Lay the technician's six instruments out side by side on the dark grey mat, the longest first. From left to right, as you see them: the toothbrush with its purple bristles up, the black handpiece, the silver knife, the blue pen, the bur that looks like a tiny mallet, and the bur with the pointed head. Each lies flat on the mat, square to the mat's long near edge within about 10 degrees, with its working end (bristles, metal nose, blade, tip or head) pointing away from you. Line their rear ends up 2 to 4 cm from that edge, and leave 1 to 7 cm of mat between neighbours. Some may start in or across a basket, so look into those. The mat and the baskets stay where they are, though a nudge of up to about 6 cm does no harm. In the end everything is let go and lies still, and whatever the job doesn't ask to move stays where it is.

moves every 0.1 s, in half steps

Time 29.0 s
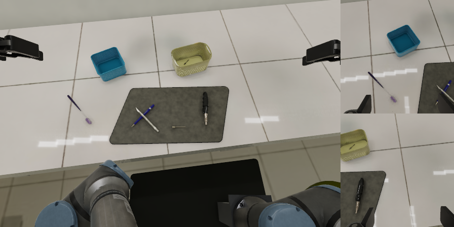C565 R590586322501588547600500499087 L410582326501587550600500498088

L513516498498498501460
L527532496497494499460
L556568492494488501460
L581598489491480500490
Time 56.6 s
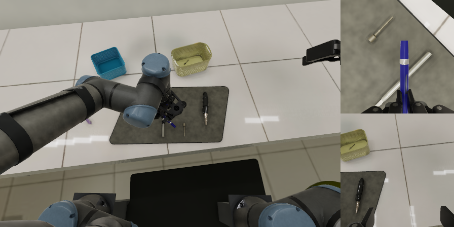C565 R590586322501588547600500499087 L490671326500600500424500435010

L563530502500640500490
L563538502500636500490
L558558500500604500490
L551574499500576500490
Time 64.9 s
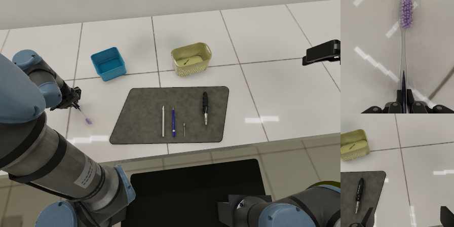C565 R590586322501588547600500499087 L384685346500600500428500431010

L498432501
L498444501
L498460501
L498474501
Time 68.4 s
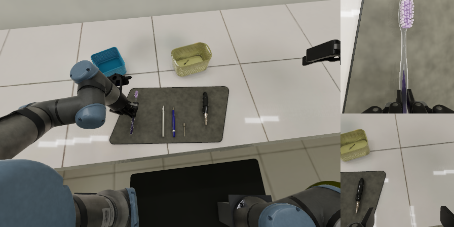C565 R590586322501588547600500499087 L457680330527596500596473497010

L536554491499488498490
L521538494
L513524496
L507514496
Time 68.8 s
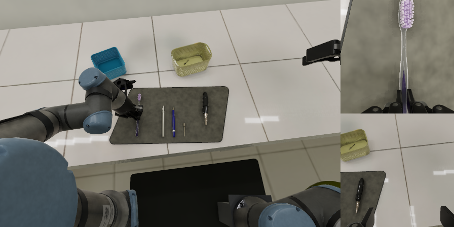C565 R590586322501588547600500499087 L460685329527596501596473501010

L505508497
L503504496
L503504496
L503502496
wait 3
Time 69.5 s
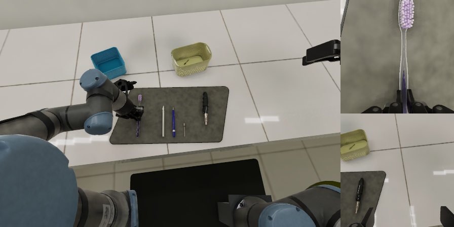C565 R590586322501588547600500499087 L461686329527596501596473501010

hold
hold
R500500500500500500460 L500500500500500500530
R500500500500500500460 L500498500500500500530
R500500500500500500460 L500498500500500500530
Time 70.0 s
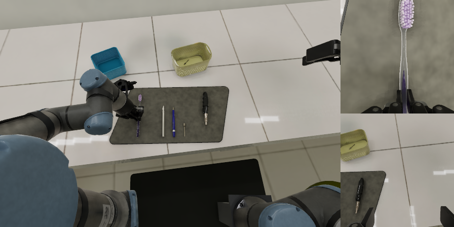C565 R590586322501588547600500499081 L461686329528596501596472501012

L500496500500500500530
R488518504498500501473 L495480503500500500526
R500500500500500500500 L500500500500500500511
R500500500500500500512
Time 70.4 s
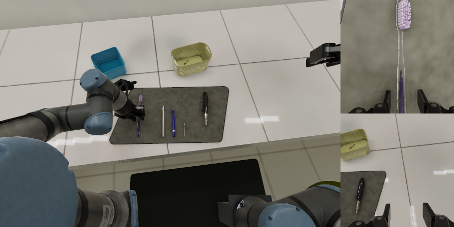C565 R590586322500589546600500499047 L461685328528596501596472501040

R502496499500500500512
R502496499500500500512
R502496499500500500512
hold
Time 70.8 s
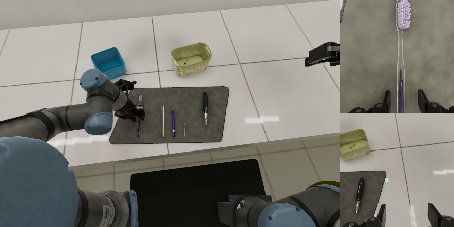C565 R590586322500589546600500499059 L461685328528596501596472501040

hold
hold
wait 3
R490518503498500501488 L494482501
R479534506497500499488 L489466501
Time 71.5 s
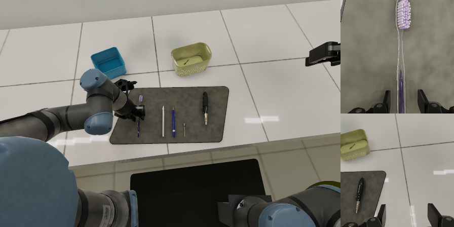C565 R590586322500589546600500499059 L461685328528596500596472501040

R453574514491502500489 L470428499
R430610521487502500490 L454394502501500502500
R408644526479502499500 L427366501501500506500
R393668528475502499500 L406346500501500511500
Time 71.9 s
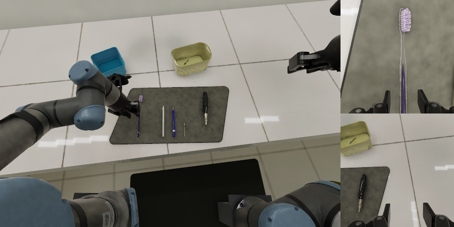C565 R582597324501591542600500498048 L456674329528596500596472501040

R384682528469504500500 L384338499501500515500
R378690529467504501500 L368336499501500520500
R376694530464504500500 L359338498500500522500
R376696528462504501500 L352340498501500524500
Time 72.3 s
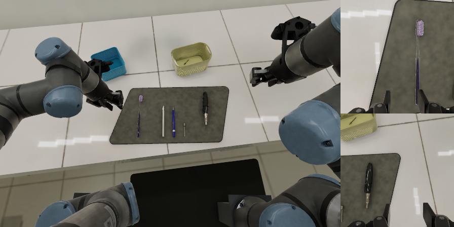C565 R568619328501596529600500497048 L441655329520598500598480501040

R376698528462504501500 L349342497499500525500
R376698528462504501500 L347344498499500525500
R376698528463504503500 L344344497499500525500
R378700529465504502500 L344344497500500522500
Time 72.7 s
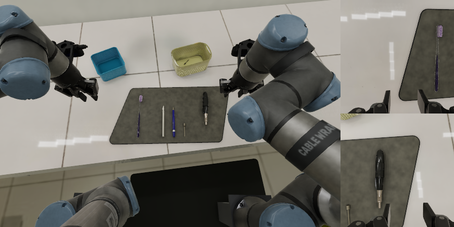C565 R553643332501599514600500495048 L423637329510599500599490501040

R390696525470504502500 L352350498499500521500
R402694522473504500500 L360358498500500518500
R427666514482502500500 L385382497501500515500
R451640509488502499500 L407402497501500511500
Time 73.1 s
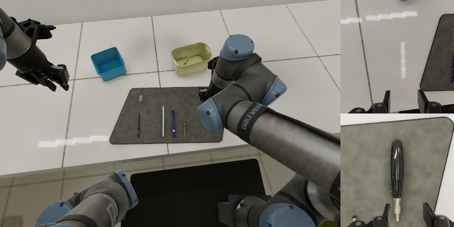C565 R541665335500600502600500494048 L406620329503600500600497501040

R470596503494500501500 L437434498499500507500
R485560501 L461458497
R493534499 L479478499
R496516497 L488488499
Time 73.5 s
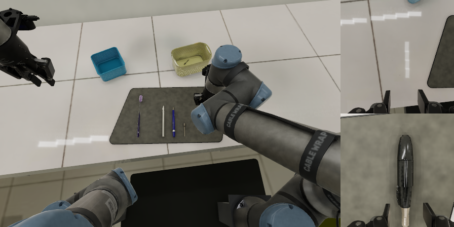C565 R538674336500600500600500493048 L400614329500600500600500501040

R498508496 L496494500
R499504498 L497496499
hold
hold
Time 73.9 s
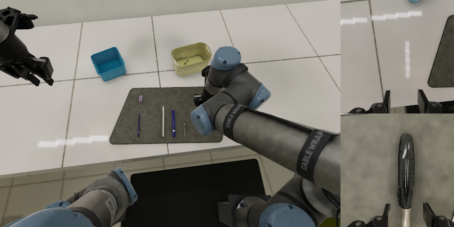C565 R538675336500600500600500494048 L400613329500600499600500501040

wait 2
R502502521
R505508542
R505528564500502500500
R509548581
R507556568
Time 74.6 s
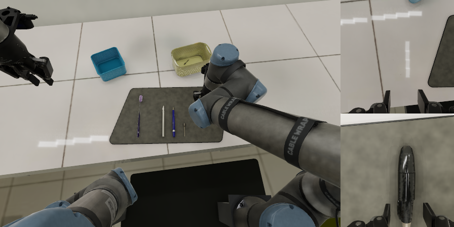C565 R539678342500600500600500494048 L400613329500600499600500501040

R505560551
R504548531
R503534519
R501520511
